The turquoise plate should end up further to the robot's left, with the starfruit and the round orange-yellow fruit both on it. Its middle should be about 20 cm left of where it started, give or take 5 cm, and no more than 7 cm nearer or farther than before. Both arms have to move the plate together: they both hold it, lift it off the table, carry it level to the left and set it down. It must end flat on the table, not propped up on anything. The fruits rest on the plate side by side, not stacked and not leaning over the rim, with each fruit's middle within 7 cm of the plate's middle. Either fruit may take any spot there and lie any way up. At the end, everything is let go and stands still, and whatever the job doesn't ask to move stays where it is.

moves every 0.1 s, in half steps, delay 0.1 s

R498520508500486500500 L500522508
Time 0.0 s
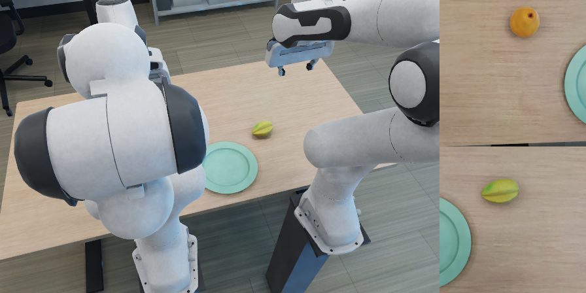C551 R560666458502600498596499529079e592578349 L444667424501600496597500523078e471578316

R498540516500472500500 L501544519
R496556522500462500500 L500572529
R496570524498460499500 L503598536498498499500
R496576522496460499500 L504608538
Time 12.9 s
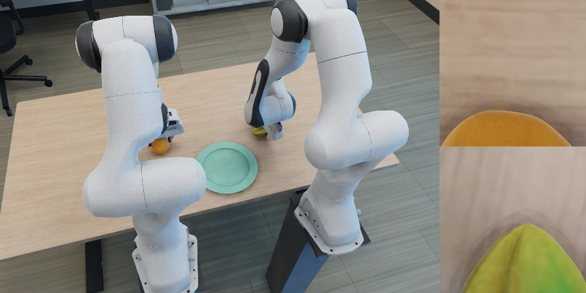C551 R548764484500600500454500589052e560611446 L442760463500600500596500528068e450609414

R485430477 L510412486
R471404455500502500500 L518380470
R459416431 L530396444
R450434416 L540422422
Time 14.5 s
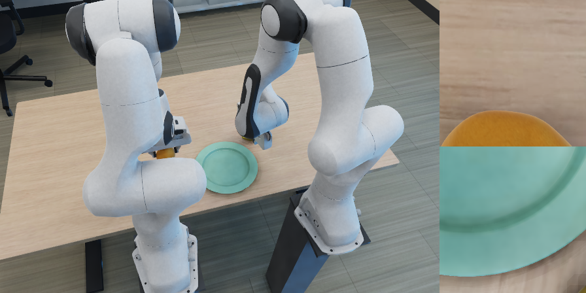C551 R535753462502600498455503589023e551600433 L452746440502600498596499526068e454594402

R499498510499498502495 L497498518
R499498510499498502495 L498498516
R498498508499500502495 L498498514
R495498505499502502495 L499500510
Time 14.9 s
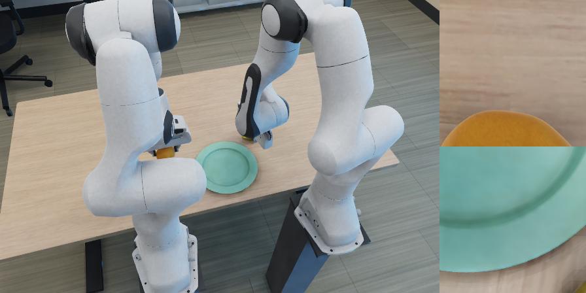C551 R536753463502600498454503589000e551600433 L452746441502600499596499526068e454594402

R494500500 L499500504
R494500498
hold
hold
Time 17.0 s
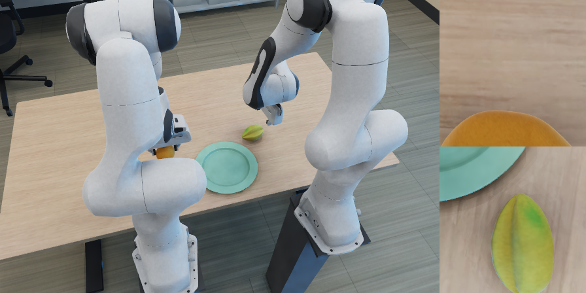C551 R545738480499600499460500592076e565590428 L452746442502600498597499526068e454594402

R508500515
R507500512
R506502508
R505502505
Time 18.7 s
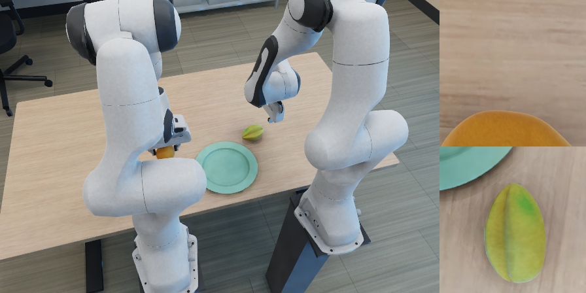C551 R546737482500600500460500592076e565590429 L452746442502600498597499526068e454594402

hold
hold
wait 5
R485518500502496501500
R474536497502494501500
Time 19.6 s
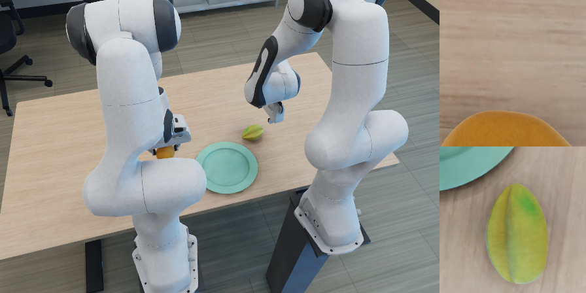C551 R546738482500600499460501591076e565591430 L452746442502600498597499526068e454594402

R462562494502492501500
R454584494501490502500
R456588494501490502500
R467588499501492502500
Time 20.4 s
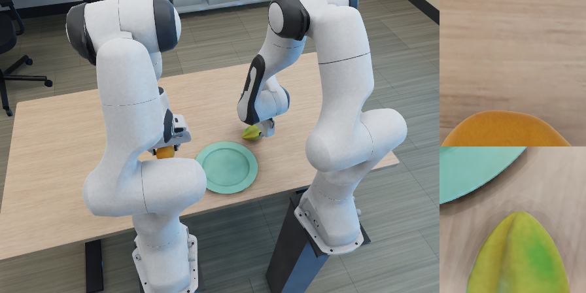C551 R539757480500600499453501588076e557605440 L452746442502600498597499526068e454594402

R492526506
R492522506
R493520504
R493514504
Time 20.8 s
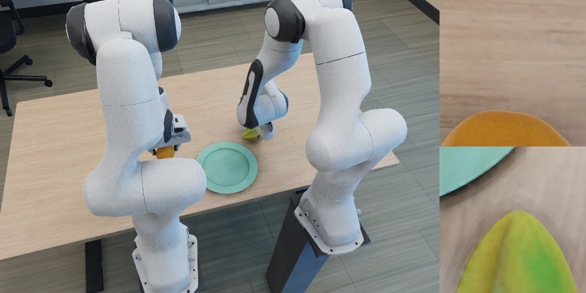C551 R538761480500600499453501588076e555609443 L452746442502600498597499526068e454594402

R493514504
R493516504
R493516504
R493512504
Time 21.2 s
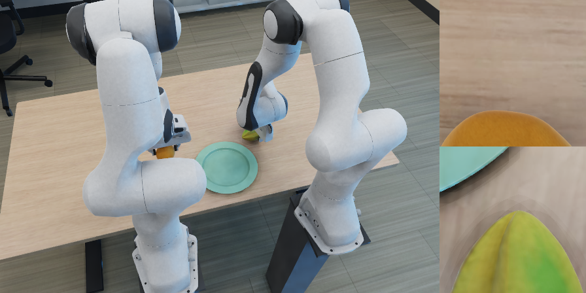C551 R538763480500600499453501588076e555611444 L452746442502600498597499526068e454594402

R493508504
R494502507
R494500507
R495498505
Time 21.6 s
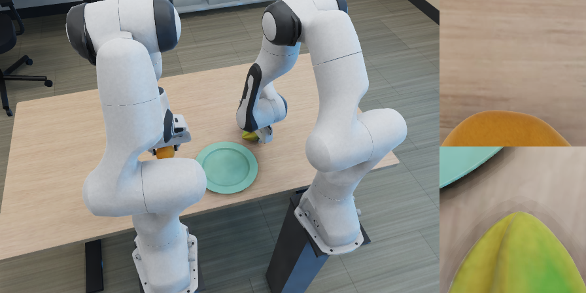C551 R538765480500600499453501588076e555613445 L452746442502600498597499526068e454594402

R495498505
R495498503
hold
hold
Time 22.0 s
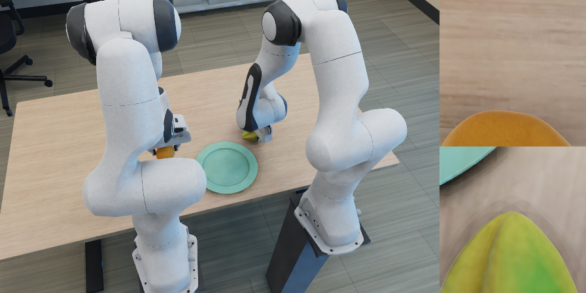C551 R537764480500600500453500588076e554613445 L452746442502600498597499526068e454594402

hold
hold
hold
hold
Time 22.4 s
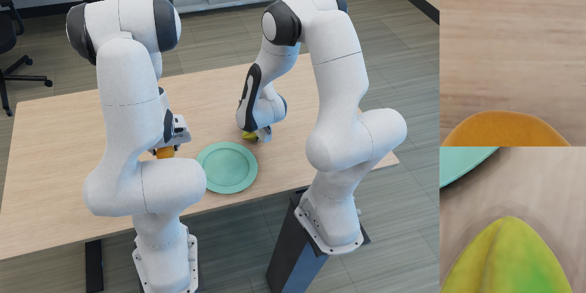C551 R537764480499600500453500588076e554613445 L452746442502600498597499526068e454594402

hold
R502500501500500500495
R502500501500500500495
R502500501500500500492
R502500501500500500492
R502500501500500500492
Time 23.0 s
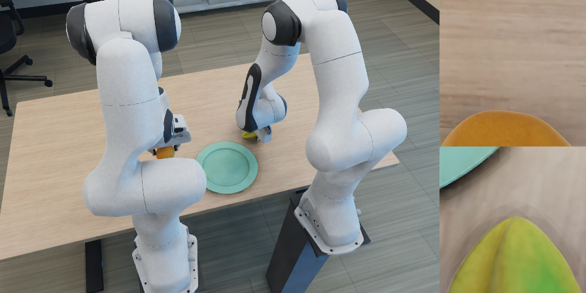C551 R537764480499600500453500588060e554613445 L452746442502600498597499526068e454594402

R502500501500500500492
R502500501500500500492
R502500501500500500495
R502500501500500500492
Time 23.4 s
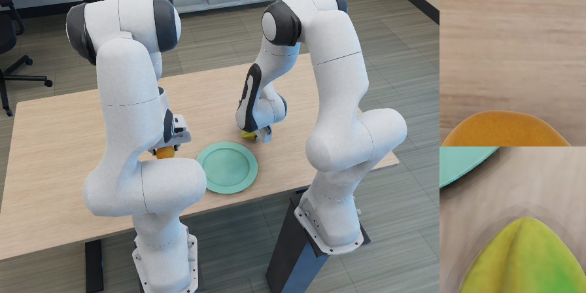C551 R537764480499600500453500588053e554613445 L452746442502600498597499526068e454594402

R502500501500500500495
R502500501500500500495
R502500499500500500506
R501500498
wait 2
R501478498 L509492488
R499456498 L519484476
R489434478 L529486462502500501500
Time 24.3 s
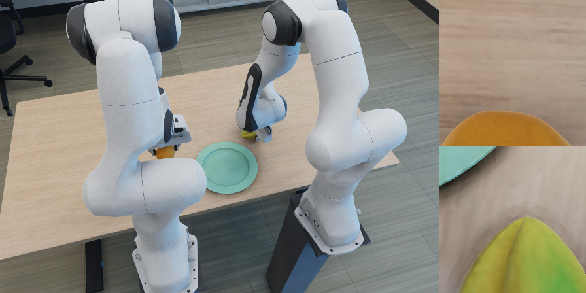C551 R537764480499600500453499588052e555612444 L452746441502600498597499526068e455594402

R480414457 L536488452503500503500
R478406442498502499500 L536488452505498503500
R470418419 L524488463503496503500
R466436404 L512486478
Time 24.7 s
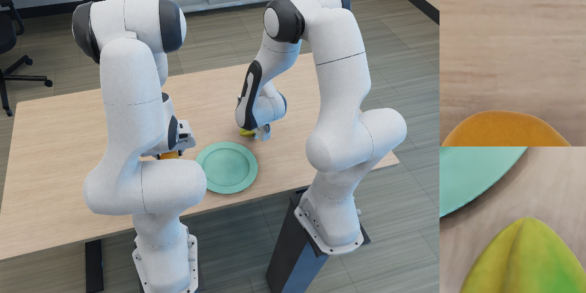C551 R534757477498600501454498589052e554607440 L457747435501600500597499524068e457594402

R463454393497504495500 L503484490
R473468416 L497484497
R474472420 L496484499
R475474423501506498500 L498484499
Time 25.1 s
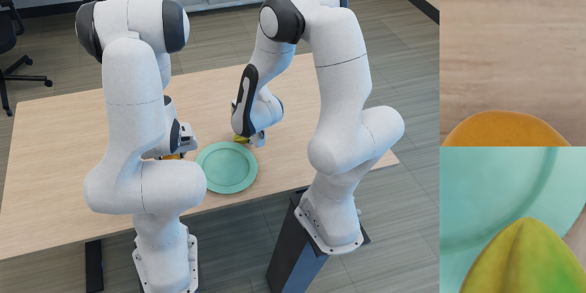C551 R527755464499600499453500588052e549603434 L457747434501600500597499525068e459594402

R475474417501508498500 L501484498
R483472433501506498500 L503486497
R477470425501506498500 L503488497
R473470422502506499500 L501494496
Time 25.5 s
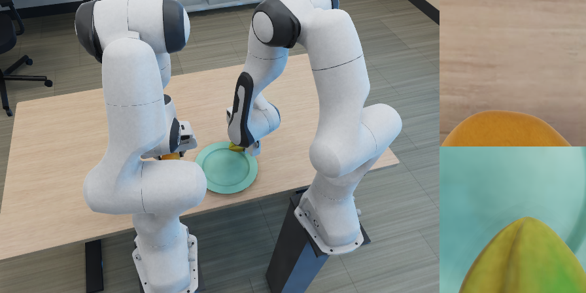C551 R523755455499600499454500589052e544602430 L457745434500600501596499527068e459593401

R468470411502508499500
R476470427502506499500
R475472423502506499500
R475472423502506499500
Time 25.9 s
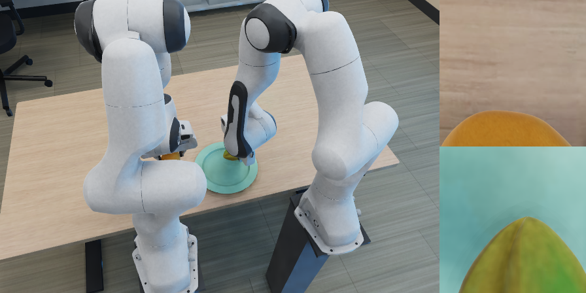C551 R517755444499600499456500590052e539602425 L457744434500600501596500527068e459592400

R471472416501508498500
R479472432501506498500
R482486437502506499500
R487498447502506499500
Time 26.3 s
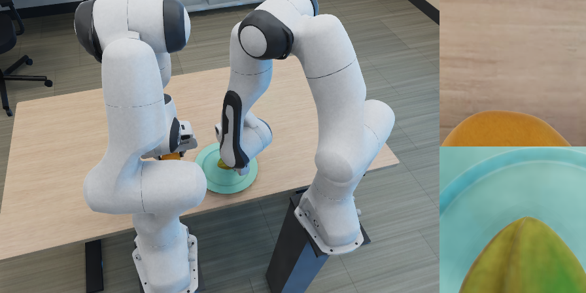C551 R512755434499600499457501590052e534602420 L458745433500600500596500527068e459592400

R490508452502506499500
R494512459502506499500
R500522469503506497500
R503528480503506497500
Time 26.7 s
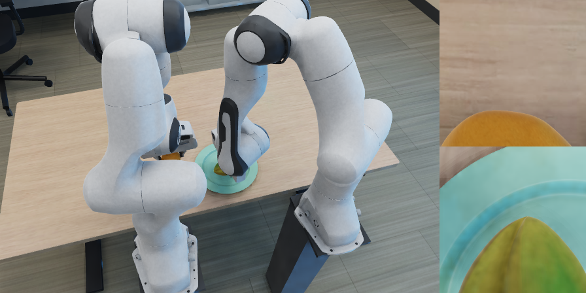C551 R510756428498600499458500591052e531603418 L457745433500600500596500526068e459592400

R506530487501506496500
R502528494
R499524498
R496522501
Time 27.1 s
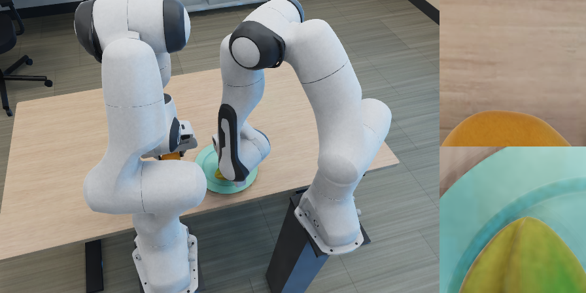C551 R511760426499600499458501591052e528606418 L457744434500600501596500527068e459592400

R496522501
R496524501
R498520499
R498516499
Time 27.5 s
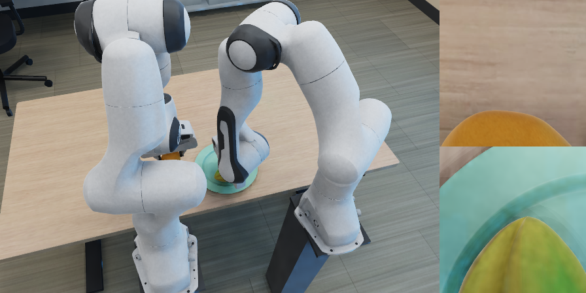C551 R510762426499600499458501591052e527609419 L457744434500600501596500527068e459592400

R498510499
R496506501
R498504501
R498504501
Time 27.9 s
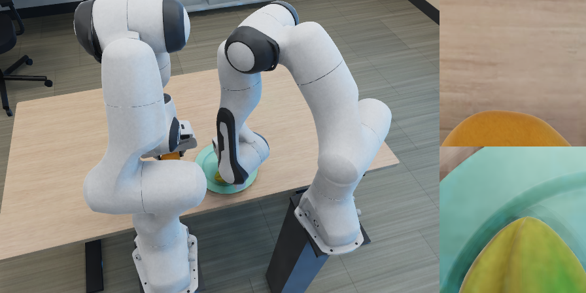C551 R510763426499600499459501591052e526610419 L457745434500600500596500527068e459592400

R498504499
R498504499
R498504499
R498504499
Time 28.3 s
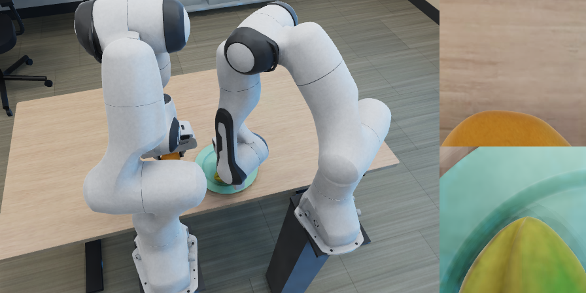C551 R510763427499600500461500592052e526610419 L457745434500600500596500527068e459592401

R500504500
R502504501
R502504501
R502504501
R502504501500498500521
R502504501500498500521
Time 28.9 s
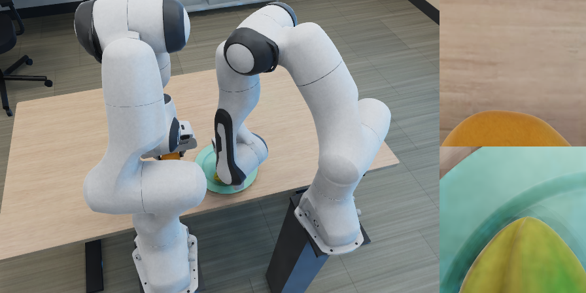C551 R510763426499600500461500592058e525610418 L457745434500600500596500527068e459592401

R502504501500498500515
hold
R501494502
R501494502
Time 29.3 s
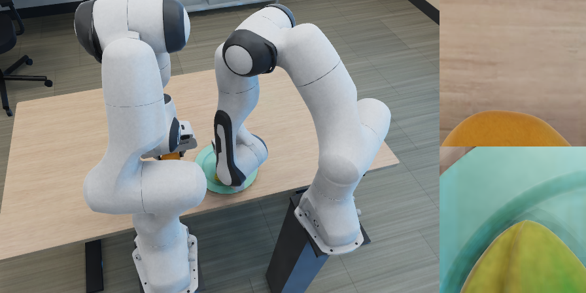C551 R510764426500600499460500592073e525611418 L457745434500600500596500527068e459592401

R501494502
R501494502
R501470502
R502446501
R504418501500504500500
R506396500500510500500
R519388499499526498500
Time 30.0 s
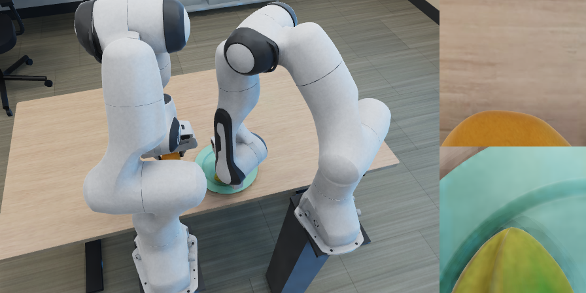C551 R508760428498600501460499592073e527607417 L457745434500600501596500527068e459592401

R532390498497540497500
R548410500497550497500
R561430504494554498500
R572452511494556498500
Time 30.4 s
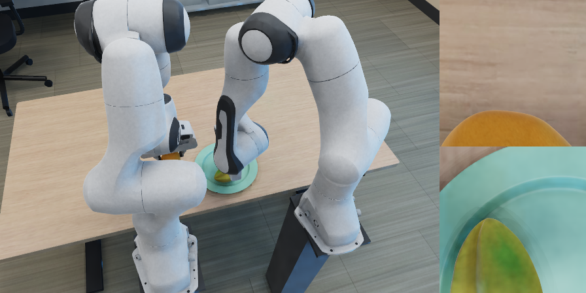C551 R511749430499600502479498598073e534597414 L457745434500600501596500527068e459592401

R575468514494558500500
R574476518494560500495
R570478517496560501495
R568476518498560501492
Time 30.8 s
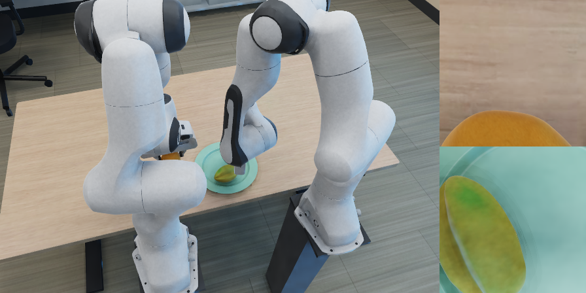C551 R521748435499600500507501600065e541595418 L457745434500600501596500527068e459592401

R566476516498558501493
R564476515498558501495 L521500508
R564476515498558501506 L543502516
R560474514498554501500 L569504529
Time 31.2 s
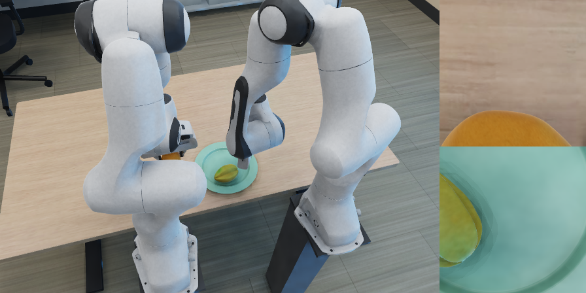C551 R530748439499600499534501594058e547595424 L459745434501600501597499526068e460592401

R555474511499550502500 L587508538
R548474507499544502500 L590510541
R544474506499542502500 L594514542
R542474505499542502500 L592516541
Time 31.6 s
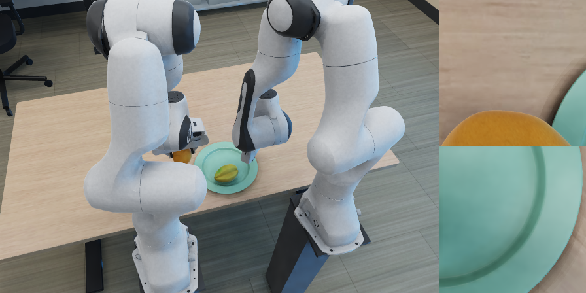C551 R537747443498600498554502584058e553595428 L471745439501600502597498525068e466593401

R542474505499540502500 L588516542
R544476508499540502500 L588516542
R545476508499542502500 L590516543
R544476508499540502500 L586514542
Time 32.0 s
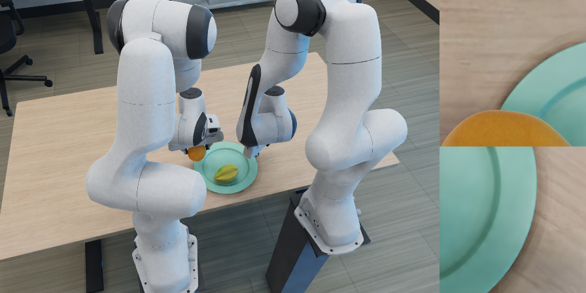C551 R543747446497600498569503573058e558594431 L484746444502600502597498525068e474595403

R544476506499542502500 L588520542
R546476506500542500500 L588524542
R542476505500540500500 L580526540497496505500
R547476509500544500500 L561542535497496505500
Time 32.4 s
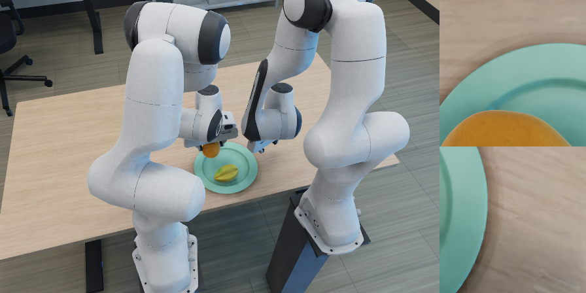C551 R549747449497600499581503558058e564594433 L497748449502600501597498525068e481599404

R551476512499550502500 L544554528498498506500
R554476515499554502500 L523556521
R557476518499556502500 L510554515
R541476511499540502500 L505540514
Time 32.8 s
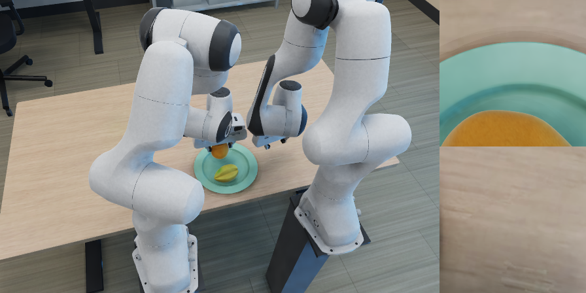C551 R557747452497600499593503538058e569594434 L502755451501600500597499524068e486604407

R522476504499526502500 L503528513
R503478497499514502500 L503514513
R495478495499508502500 L505506514
R493478494499506502500 L505500512
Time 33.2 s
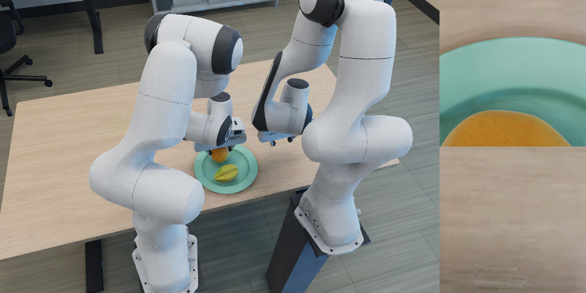C551 R560747453496600499595504530058e573594435 L502758452501600500597499524068e487608409

R495478495 L503500511
R498480493 L503498511501496502514
R503484490 L504498509501496502510
R505490489 L504494507501498502508
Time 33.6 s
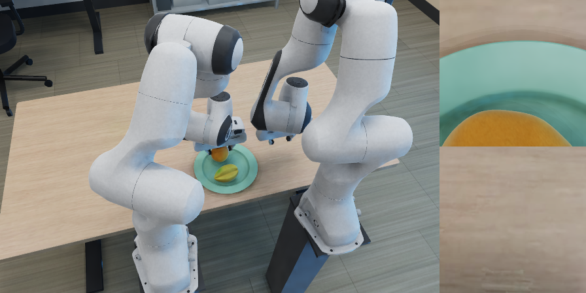C551 R559745454496600500596504527058e573592433 L502758452501600500597499525076e487608409

R506494491 L503492505
R503500497 L504474501
L505456497
R498506501 L504428486
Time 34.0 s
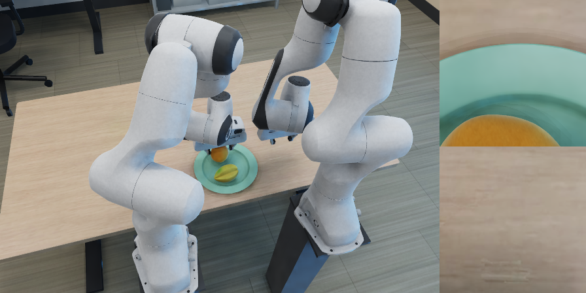C551 R560743452496600499596504527058e573591431 L502758453501600501597499525076e487606408

R498506501 L500402475
R498506501 L497390466
R480506497 L471406445498498501495
R463506492 L449430428498496499495
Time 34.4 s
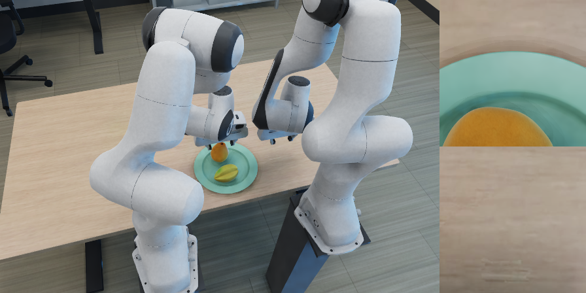C551 R560743452496600499596504527058e573591431 L503748452501600502597499525075e486601404

R449506488 L429454417496496499495
R428506483 L417472416499498498495
R416506480 L416480419499500496495
R412506482 L423482425501502496495
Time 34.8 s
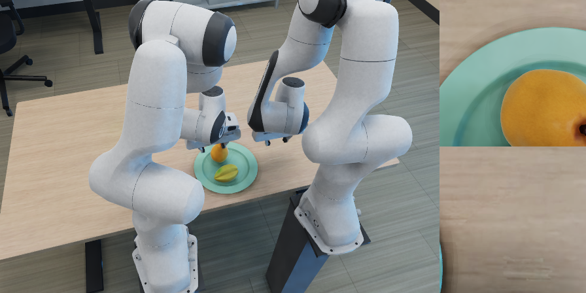C551 R552743449495600499596505527058e568591430 L493746442501600501596499527056e481595400

R425506488 L441482441
R436508493 L453480450
R447508498 L466478458501504496500
R454508500 L473478464501504496500
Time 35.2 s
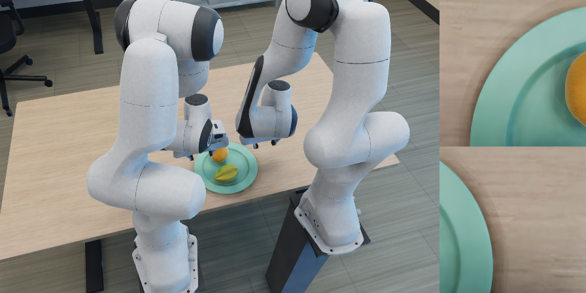C551 R542743446496600499596505528058e561591427 L484747435502600501596498528061e475594401

R460508502 L474478466501504496500
R468510502 L477478471
R472510503 L485478477501506498500
R476510504 L492476483501506498500
